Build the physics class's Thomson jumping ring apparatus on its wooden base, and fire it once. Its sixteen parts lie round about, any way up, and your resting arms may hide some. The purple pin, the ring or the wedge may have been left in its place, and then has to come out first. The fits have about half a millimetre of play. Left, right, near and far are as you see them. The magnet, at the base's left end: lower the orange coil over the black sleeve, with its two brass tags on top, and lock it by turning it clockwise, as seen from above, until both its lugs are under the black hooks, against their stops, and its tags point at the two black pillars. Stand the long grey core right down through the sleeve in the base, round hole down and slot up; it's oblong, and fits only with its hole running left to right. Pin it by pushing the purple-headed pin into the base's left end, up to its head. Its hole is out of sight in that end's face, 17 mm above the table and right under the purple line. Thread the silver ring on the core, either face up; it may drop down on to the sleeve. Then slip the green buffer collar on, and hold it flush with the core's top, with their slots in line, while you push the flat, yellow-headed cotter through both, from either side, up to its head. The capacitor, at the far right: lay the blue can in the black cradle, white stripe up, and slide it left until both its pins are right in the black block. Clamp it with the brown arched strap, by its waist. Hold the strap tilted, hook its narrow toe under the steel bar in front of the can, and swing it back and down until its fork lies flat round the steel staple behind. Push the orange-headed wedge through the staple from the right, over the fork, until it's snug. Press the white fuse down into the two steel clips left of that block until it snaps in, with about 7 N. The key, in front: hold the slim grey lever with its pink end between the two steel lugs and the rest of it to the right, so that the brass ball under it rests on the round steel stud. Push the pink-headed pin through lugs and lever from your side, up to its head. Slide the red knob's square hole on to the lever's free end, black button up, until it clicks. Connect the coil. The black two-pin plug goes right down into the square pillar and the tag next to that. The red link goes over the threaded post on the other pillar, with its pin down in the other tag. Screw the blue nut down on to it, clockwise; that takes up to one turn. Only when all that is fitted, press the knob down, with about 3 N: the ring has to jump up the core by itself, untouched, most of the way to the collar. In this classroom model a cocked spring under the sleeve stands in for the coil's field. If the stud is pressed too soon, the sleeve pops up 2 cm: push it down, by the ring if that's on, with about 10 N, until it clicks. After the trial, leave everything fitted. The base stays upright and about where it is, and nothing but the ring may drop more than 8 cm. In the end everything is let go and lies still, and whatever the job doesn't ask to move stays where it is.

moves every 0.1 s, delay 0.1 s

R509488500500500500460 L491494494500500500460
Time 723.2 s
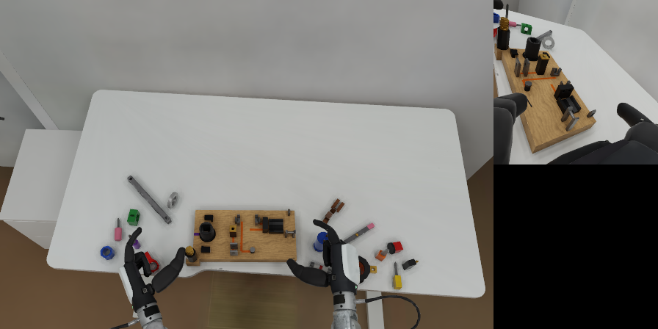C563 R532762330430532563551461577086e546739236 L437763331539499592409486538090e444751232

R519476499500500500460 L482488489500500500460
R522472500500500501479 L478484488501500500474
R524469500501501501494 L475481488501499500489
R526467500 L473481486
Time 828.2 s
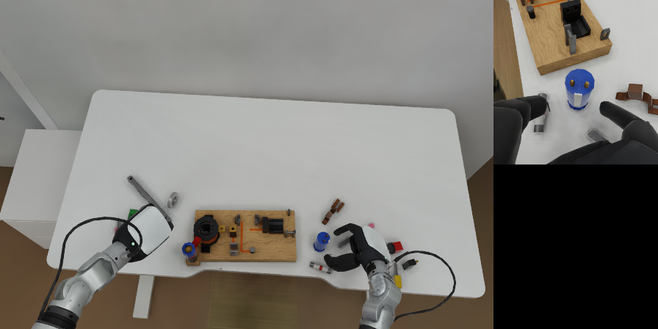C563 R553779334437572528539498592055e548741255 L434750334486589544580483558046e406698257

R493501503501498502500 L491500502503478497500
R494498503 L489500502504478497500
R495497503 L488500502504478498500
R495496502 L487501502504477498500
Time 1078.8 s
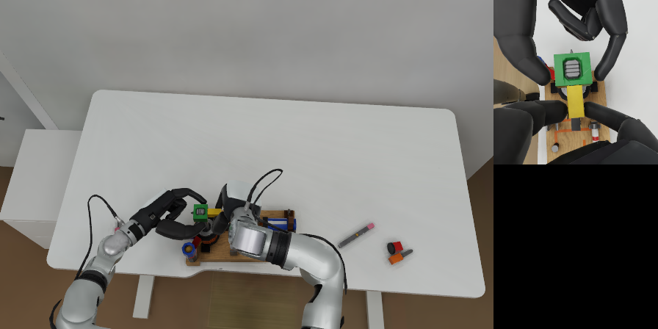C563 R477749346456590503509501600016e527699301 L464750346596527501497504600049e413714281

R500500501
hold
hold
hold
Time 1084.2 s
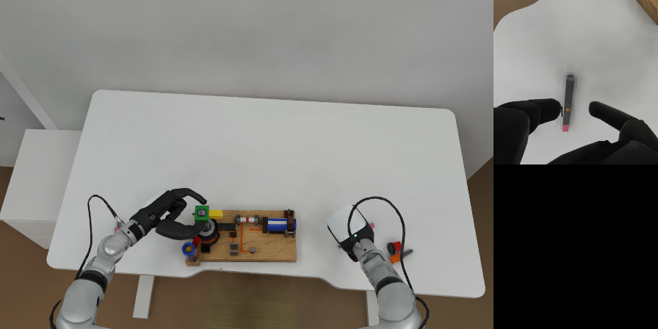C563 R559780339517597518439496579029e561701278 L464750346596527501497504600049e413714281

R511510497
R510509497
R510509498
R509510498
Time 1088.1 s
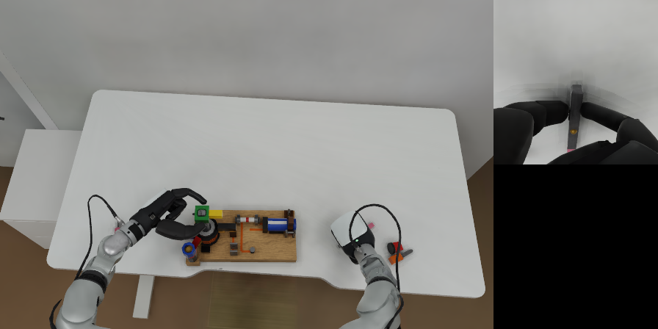C563 R564793341519596518442496582012e555716282 L464750346596527501497504600050e413714281

R499502498499500500494
R499502498
R499499498
R499496498
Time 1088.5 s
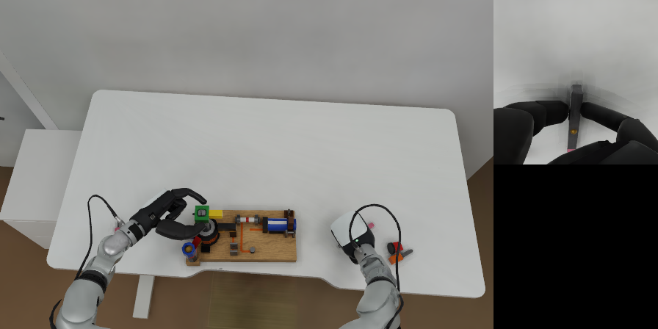C563 R564793341519596518442496582012e556715282 L464750346596527501497504600050e413714281

R498491499
R499486500
R500483502
R500482502
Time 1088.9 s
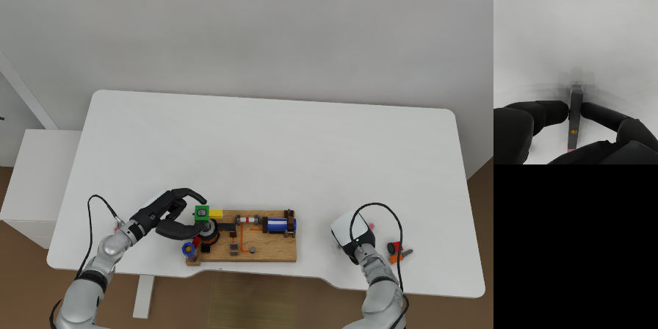C563 R564790340519597516443497582012e557712281 L464750346596527501497504600050e413714281

R500488502
R500494502
R500497502
R501497503
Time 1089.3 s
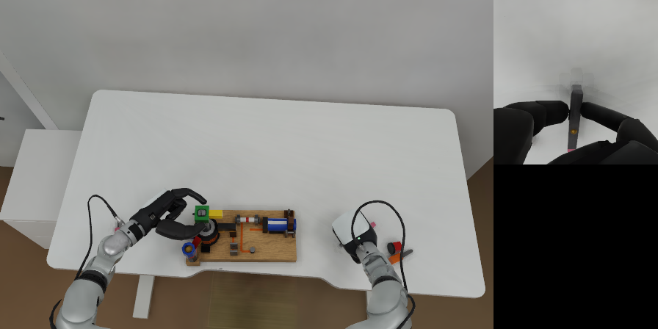C563 R564788340519597516443497582012e558709281 L464750346596527501497504600050e413714281

R501497503
R502496504
R501497503
R501498502
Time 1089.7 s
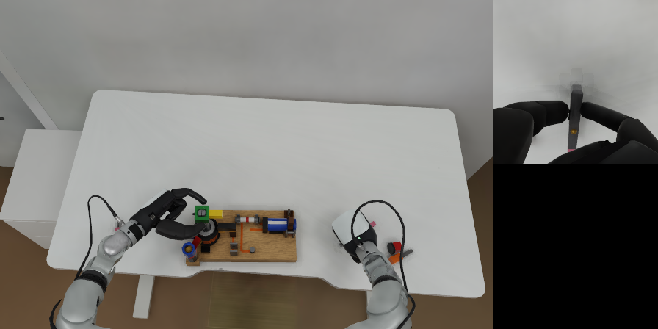C563 R564787340519597517442497582012e559708280 L464750346596527501497504600050e413714281

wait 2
R494491499500500508494 L500493500
R488483497500501515494 L500486499
R482479497500503521494 L505474500502502501500
R477477499501503523494 L511466501504503501500
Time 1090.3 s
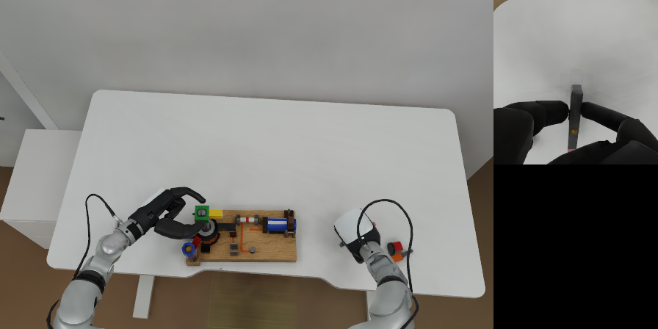C563 R562784339508598515444492582012e559707280 L464746346596528501498504600050e412712280

R481483501501502517494 L510473501503502501500
R485485500500502515494 L518477500506503502477
R486486499500502515494 L526475500509504503477
R485483499500502517494 L532472500511506504491
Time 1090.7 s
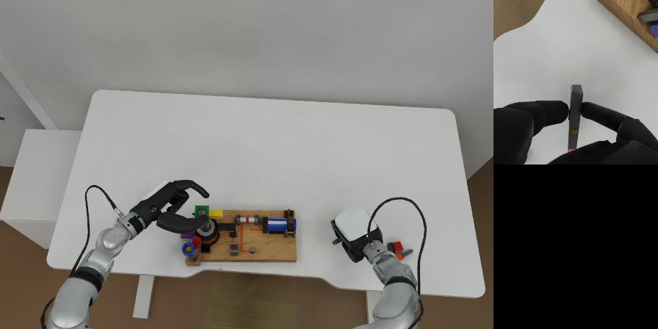C563 R557778339490598515448482583012e560706278 L469737347595530500500497600032e412707280

R484482499501502517494 L536477498512506505500
R483481499501503518494 L539482496514505506500
R483481499501502518494 L539486495514504506500
R484480500501502517494 L540493491514503507500
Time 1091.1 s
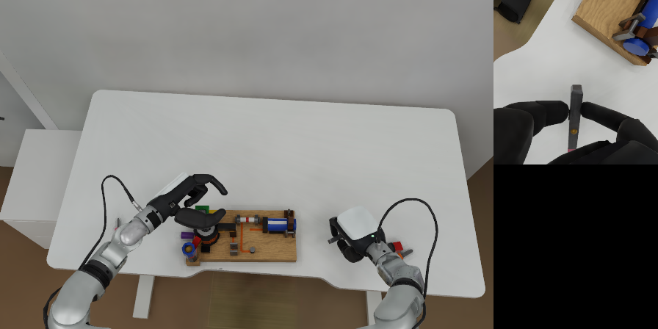C563 R553773337474595515454474585012e561706277 L482731346594535499507484598032e414705282

R485480500501503517494 L540500489514502507500
R484481500501503517494 L539504487514501507500e506506509
R484480500500503519494 L535513485512500507500e507509509
R484477500501503520494 L531517485511498507500
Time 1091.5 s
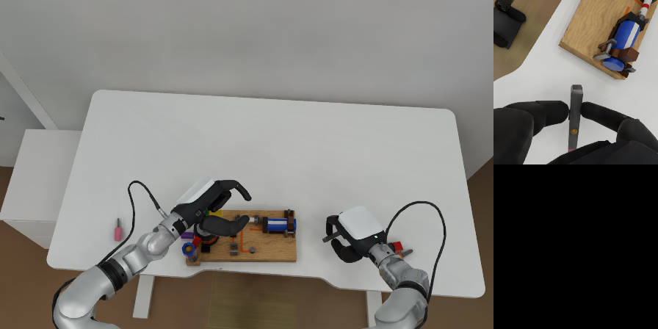C563 R549769337458590516461467586012e561708277 L494734341591542504509472596032e416706285

R485479501501502517494 L524511488510499505500
R484477501502502518494 L518513491506499504500
R483475500501503521494 L514517493504499504500
R480472499501504524494 L515514495503500503500
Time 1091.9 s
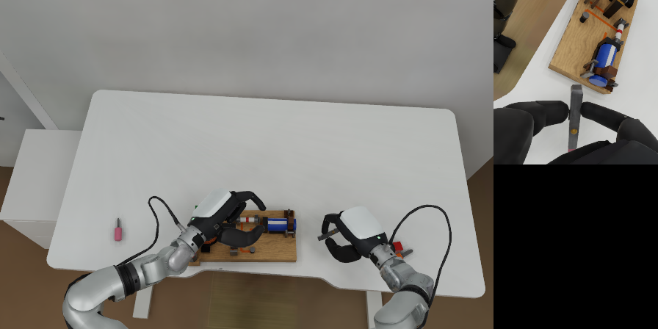C563 R544763335442580516471461587012e561710275 L501739338588546509508466594032e419708288

R479470500502504525494 L515509498503501502500
R479470500502504525494 L510503500
R480470499501504525494 L504501501
R480469499501503525494
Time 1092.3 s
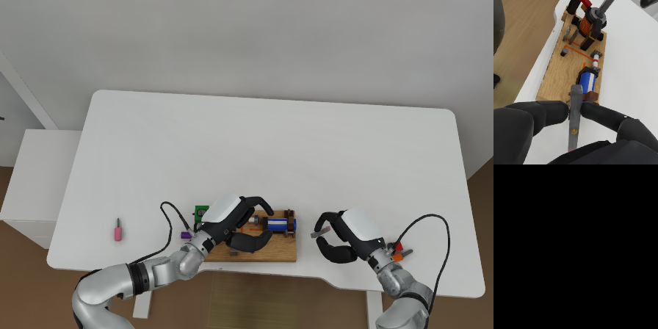C563 R537756335424563519486456588012e562711273 L505742338588547509508466594032e421710290

R480470498501504526494 L502499499
R481470499502504526494 L502499499
R481470498501504525494 L502498498
R482469499501504525494e503503490 L502498499
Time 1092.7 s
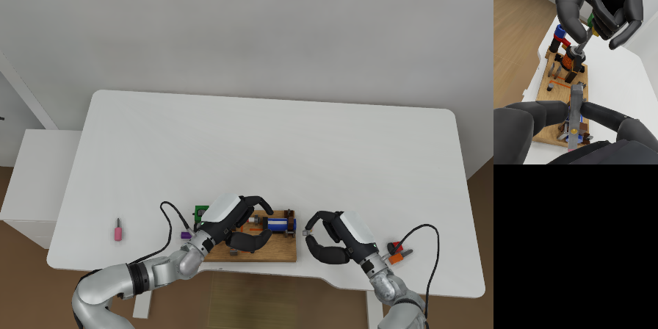C563 R531748333411541522501454589012e563711271 L505742338588547509509465593032e421710290

R482469498501504525494e503504490 L502499499
R488477500502503518494
R489477501502502516494
R490479500501503516494
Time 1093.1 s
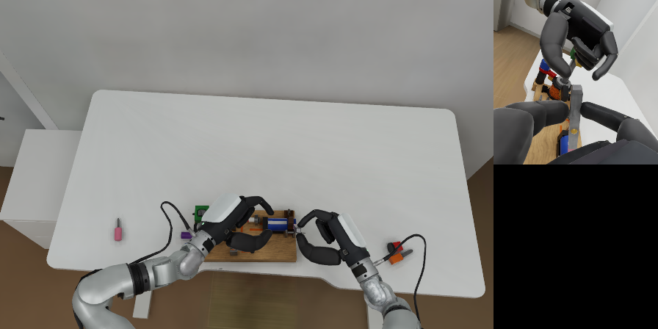C563 R526742333406521526515456589012e563712269 L505742338588547509509464593032e421710290

R489479499501503517494
R492484498501501512494
R494487499501501510494
R494487498501501510494
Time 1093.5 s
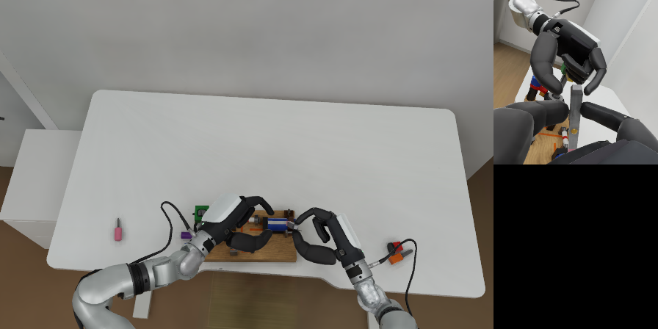C563 R523739333404510528521458588012e563712269 L505742338588547509509464593032e421710290

R494486498501502511494
R494486498501501511494
R492487497501500510494
R492487497501500510494
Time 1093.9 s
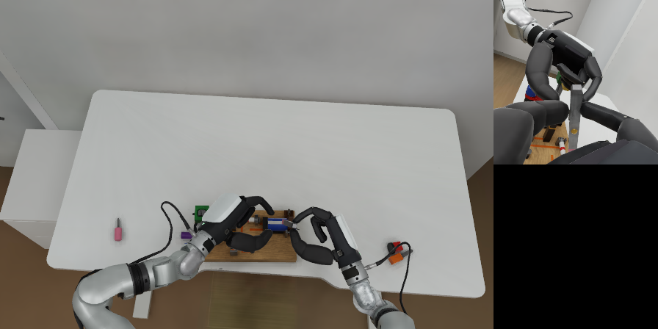C563 R521736333404502529526459588012e563713269 L505742337588547509509464593032e421710290

R494488498501501509494
R495492497500500506494
R497494497500499505494
R498495498500499504494
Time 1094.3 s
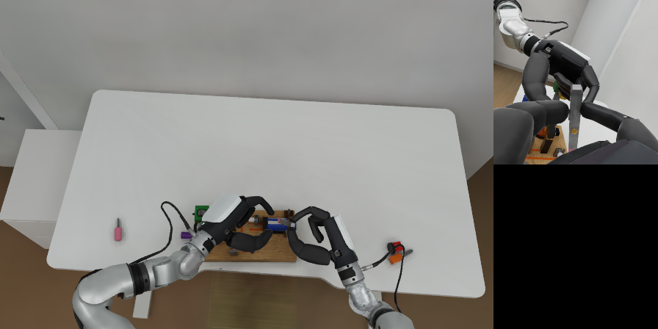C563 R520734332405499530528460587012e563713269 L505742337588547509509464593032e421710290

R499495499501500503494
R499495498501500503494
R498496498
R497497498
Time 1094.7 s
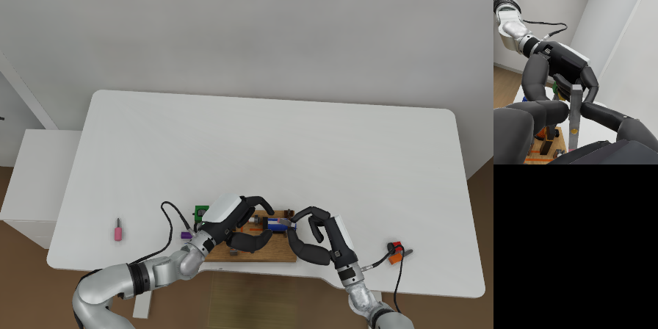C563 R520734332405497530529461587012e563713269 L505742337588547509509464593032e421710291

R499498499
hold
hold
hold
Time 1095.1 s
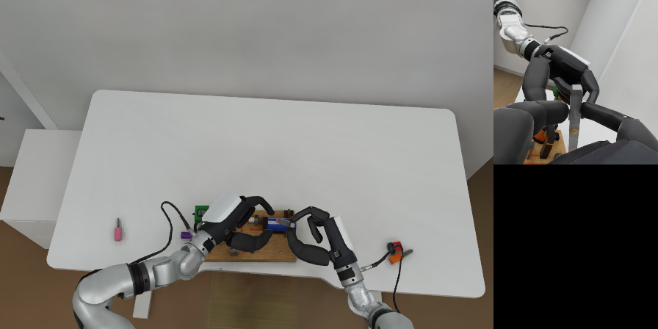C563 R520733332405496530529460587012e563713269 L505742337588547509509464593032e422711291

hold
L506503502500502500500
L512505503500504500500
L513506505501505500500
L510504505501504500500
L507502505
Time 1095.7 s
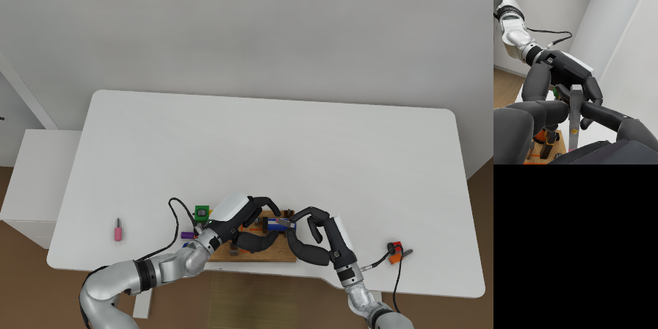C563 R520733332405496529529460587012e563714268 L510744338588547505514464592032e424712293

L506502503
L506502502
L506503502
L504502503
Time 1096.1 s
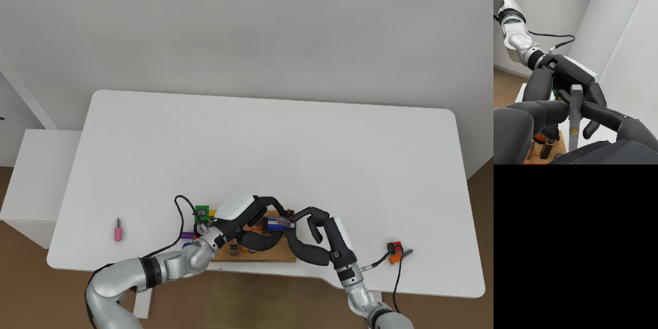C563 R520733332405496529529460587012e563714268 L513745338588547503516464592032e427714294

L503502503501500500493
L502502503500500500493
L501501503
hold
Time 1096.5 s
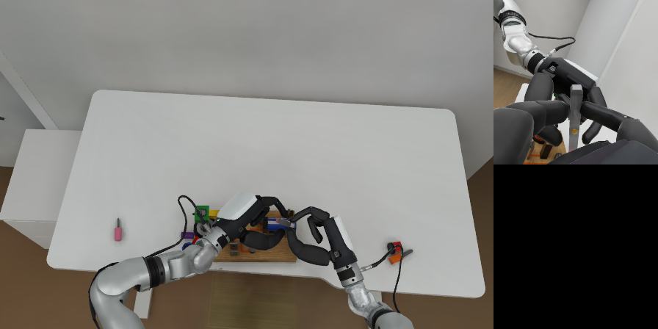C563 R520733332405496530529460587012e563714268 L514746339588547504516464592026e428714295

L500499500500500500476
L500499500500500500476
L501499500500500500494
L501499500500500500494
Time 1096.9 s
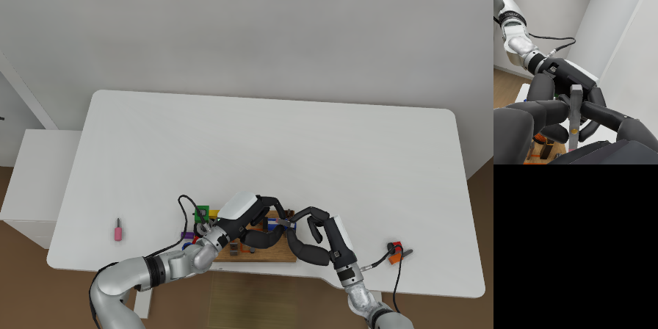C563 R520733332405496530529460587012e563714268 L514746339588548504515464592011e428714295

L500499500500500500494
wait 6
R500500500500500500521
R500500500500500500521
R500500500500500500509
hold
R509501498
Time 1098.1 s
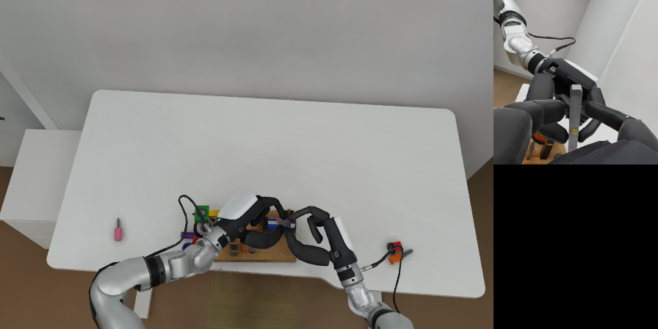C563 R520733332405496530529460587020e563714268 L514746339588548504516464592011e428714295

R517501495
R524501493
R526503493500501499500
R516501497496500492508 L496501500497499506494
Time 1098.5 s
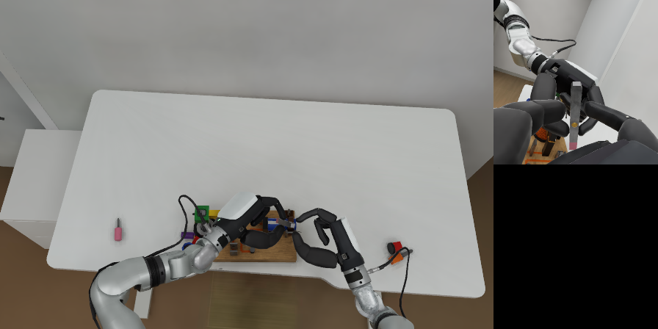C563 R526733330404494529529461587020e564712267 L514746339588547504516464592011e428712295

R504498501491499486508 L492502499493498513494
R494500502487498483505e507458488 L490505497490497517494
R489505501485497483500e503462486 L489509495488496518494
R490505503485498482500 L488510496487496518494
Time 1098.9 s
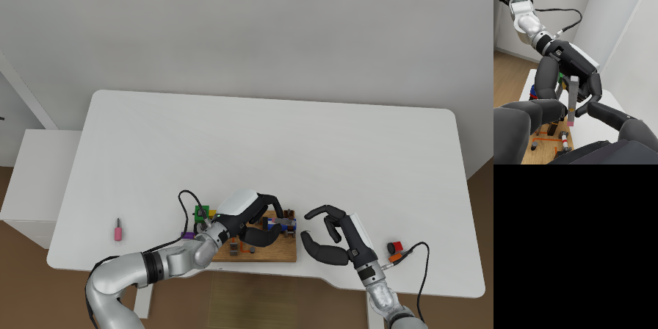C563 R528732331406516528522466591025e565701264 L511745338579562501519474595011e429705296

R491502505486498482500 L487509497487495519494
R493503504486498482500 L486509497487495519494
R494503504486498482500 L485509498488495519494
R495502504486499482500 L484508500488494518494
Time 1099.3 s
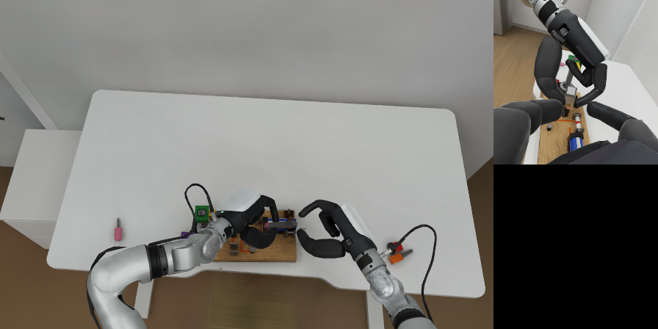C563 R525730332412544520510477597025e565690259 L508746336561579493520493598011e434695297

R496501505486500482500 L484508501488494518494
R496502504486499482500 L483507502488494518494
R497501504486499481500 L482507503489493519494
R497498505487499481500 L481508502489493519494
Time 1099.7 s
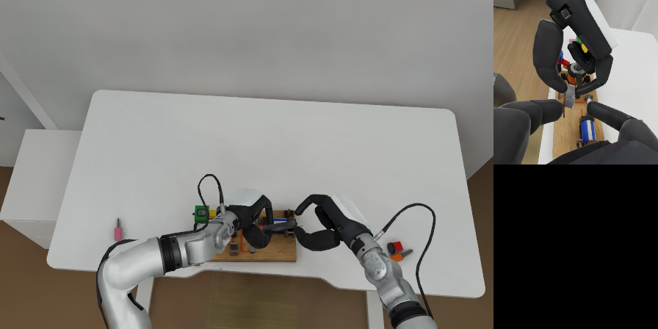C563 R524729334422562510506490599025e563686259 L505746335545588486518507598011e442688297

R498498505488499480500 L479509503488493519494
R502500506488500479500 L477508506489492519494
R504499507488501479500 L476506510491492520494
R506497508489502479500 L479503512495492514494
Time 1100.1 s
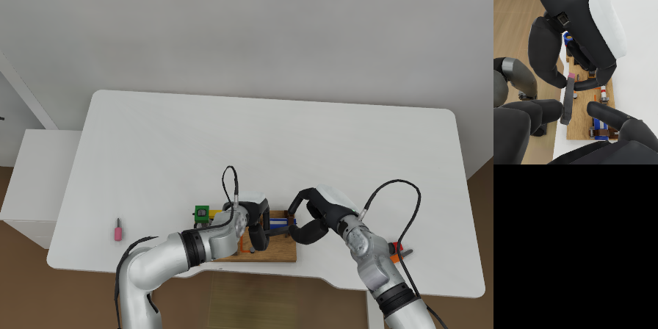C563 R520728335440580493499508600025e561685269 L503748332524593472512526596011e452684296

R508495510490503479500 L482502513499493508494
R509495510490503479500 L484501512501494504494
R509497510490503479500 L487502510502496503494
R510500509490504481500 L488501510502496503494
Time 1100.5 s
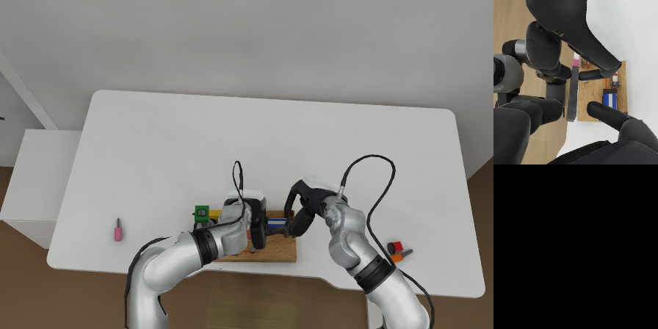C563 R518727336457589482500520598025e556683279 L501748332523593471509528596011e456683296

R510502509492504483500 L489501510502496503494
R509504507496504489500 L491501508502497502495
R508505505500504494500 L494501505
R505505503501503497500 L497501502
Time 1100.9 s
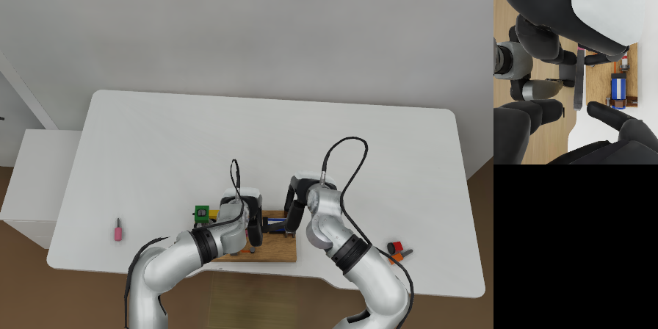C563 R519728337469591475505528596025e550681285 L499748335522594473506526596011e456683296

R502504503502501498500
R502501504
R502499503
R502497504
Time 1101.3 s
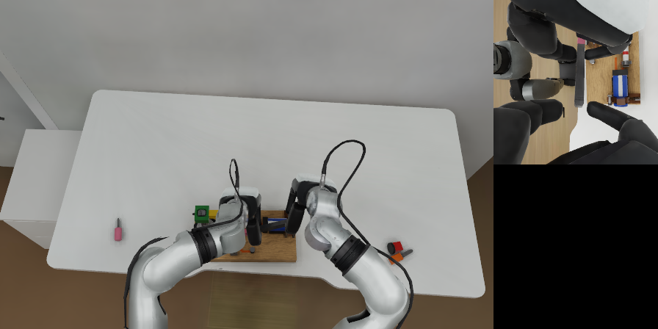C563 R519730337470592474505529596025e550681285 L499748335521594474506526596011e455683296

R502497504
R502497505
R502497504
R502497504
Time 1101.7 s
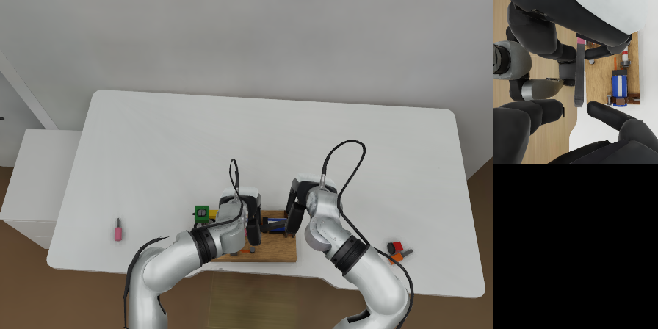C563 R519730337470592475506527596025e550681285 L498748335521594474506526596011e455683296

R501498502
R500498501
R499499500
hold
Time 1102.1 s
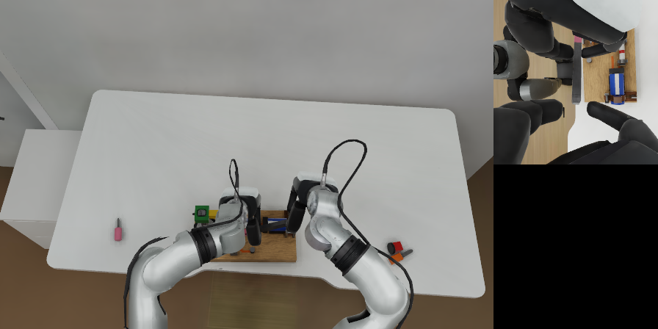C563 R519729338470593477506526596026e550681286 L498748335521594474506526596011e455683296

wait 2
R497507499
R496512497
R495515496
R495514495
R496511496500500500500
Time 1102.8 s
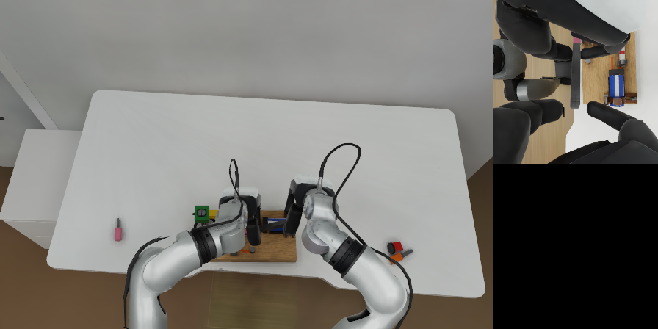C563 R518733337471593477506526596026e550682286 L498748335521594474506526596011e455683296

R497510496
R497510496
R497510497
R497508497
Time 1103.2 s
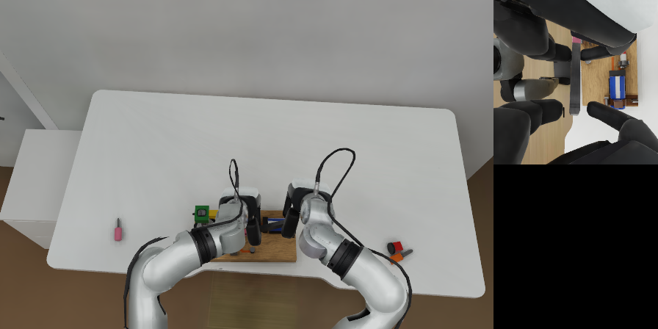C563 R517736336471593478506525597026e550684286 L498748335521594474506526596011e455683296

R498507497498500501496
R499506497
R499505497
R499504498
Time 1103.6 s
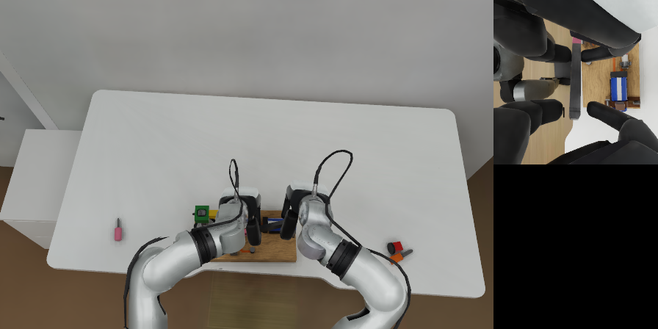C563 R517737336471593477506525597026e550684287 L498748335521594474506526596011e455683296

R499503498499500500476
R500503498499500500476
R500503498499501500494
R500502498499500500494
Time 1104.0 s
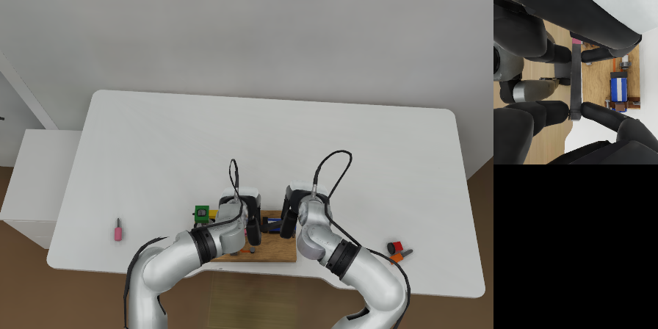C563 R516737336471593477506525597012e550684287 L498748335521594473506526596011e455683296

R500502498499500500494
R500502498
R500502498
R500502499
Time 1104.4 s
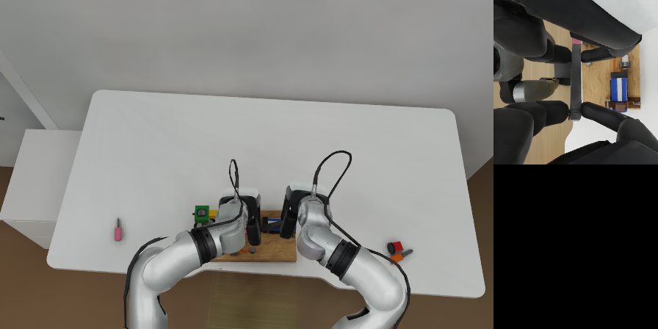C563 R516738336471593477505525597012e550685287 L498748335521594473505526596011e455683296

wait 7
L500500500500500500526
L500500500500500500526
L500500500500500500513
R500497502 L499500500500500500505
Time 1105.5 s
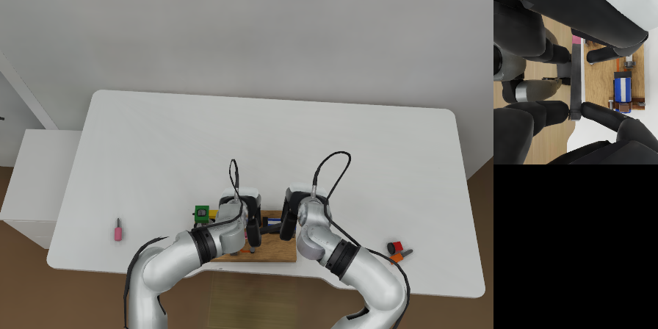C563 R516739335471592475505528596012e550685287 L498748335521594473506526596023e455683296

R500496502 L497492502
R500496502 L495483504
R500496502 L493479506
R500497502 L492479508
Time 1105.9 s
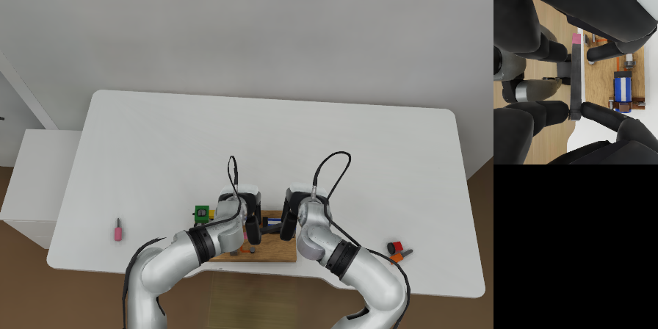C563 R517738335471593476506527596012e552686286 L498742336522594473506526596024e454680294

R498510500505500506494 L480480506502492501500
R495522498509500511494 L469480505504486500500
R492520496508499510494 L473489499502487500500
R487518497510497511494 L475496497501487499511
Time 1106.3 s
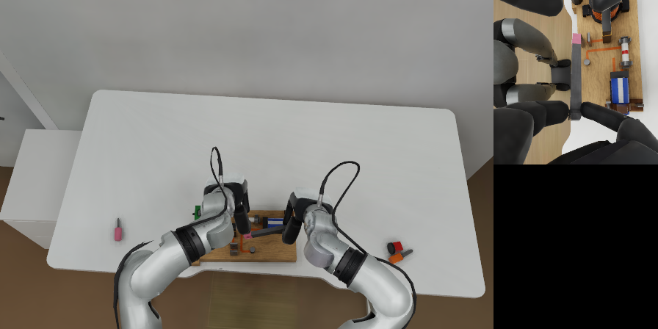C563 R517746334464591482506522597012e555691283 L489735339525595481494521598024e450677292

R486521499512497514494 L470497501502484499511
R489517497509497511494 L475498500502487499507
R486514499510497512494 L475501501502487499500
R487519500512497514494 L471502504503486499500
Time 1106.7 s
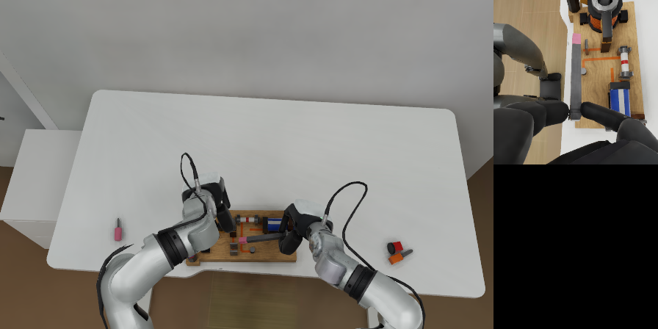C563 R515754334453588492502511599012e560698278 L480733341530595490478517596032e444676291

R490517498509498512494 L476503502502488499500
R489515500510497512494 L475506502501488499500
R490519500512498512494 L471508504502486499500
R492520497509498511494 L475507503502488499500
